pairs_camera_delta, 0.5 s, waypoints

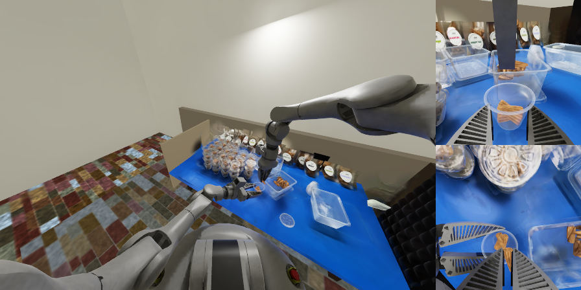R 267 209 733, 0 84 54, 94 -19 28, 11. L 247 280 766, 88 10 47, 36 50 -79, 53. Base. Camera 693, 0 -84 -54

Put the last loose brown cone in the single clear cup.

R: position x=-14 y=+18 z=+7 rotation rx=-0.2 ry=-0.2 rz=-0.2 grip=-2 | L: position x=+0 y=+0 z=+0 rotation rx=+0.1 ry=+0.0 rz=+0.0 grip=-1 | base forward=+0 left=+0 turn_left=+0.0
